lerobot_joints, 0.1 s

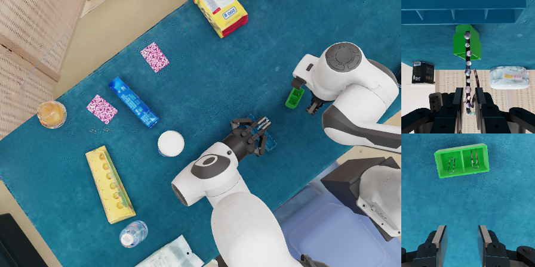R joints 28 -14 -20 -158 -10 134 -49, 338 -205 137, -16 -6 -99, 34 -94 0, 28. L joints -22 8 6 -152 -101 118 -67, 375 -35 131, 9 -91 -40, 100 9 0, 11. Camera 362 183 1224, 8 -5 -100, -57 -82 -1
{"right_j1.pos": 27.6, "right_j2.pos": -14.3, "right_j3.pos": -20.3, "right_j4.pos": -157.9, "right_j5.pos": -9.8, "right_j6.pos": 134.3, "right_j7.pos": -48.7, "right_grip.pos": 33, "left_j1.pos": -22.0, "left_j2.pos": 8.3, "left_j3.pos": 6.3, "left_j4.pos": -151.8, "left_j5.pos": -101.4, "left_j6.pos": 118.2, "left_j7.pos": -66.6, "left_grip.pos": 13}

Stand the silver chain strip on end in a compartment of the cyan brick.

{"right_j1.pos": 27.7, "right_j2.pos": -14.1, "right_j3.pos": -20.3, "right_j4.pos": -157.5, "right_j5.pos": -9.7, "right_j6.pos": 134.1, "right_j7.pos": -48.7, "right_grip.pos": 33, "left_j1.pos": -22.0, "left_j2.pos": 8.3, "left_j3.pos": 6.3, "left_j4.pos": -151.8, "left_j5.pos": -101.4, "left_j6.pos": 118.2, "left_j7.pos": -66.6, "left_grip.pos": 0}
